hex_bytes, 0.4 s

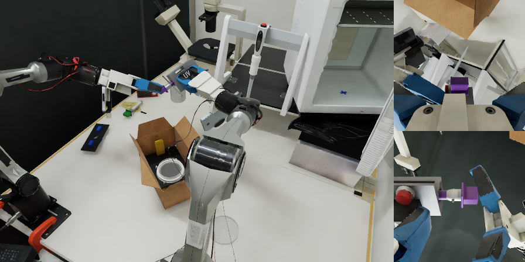R -37 529 812, -53 19 83, -76 32 -56, 33. L -125 578 792, 90 43 4, -30 56 78, 24. Camera 820, 0 69 72, 100 1 0

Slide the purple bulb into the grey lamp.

80B7F67FE7EB7F5805DB174F8048897BA7F5851E9D
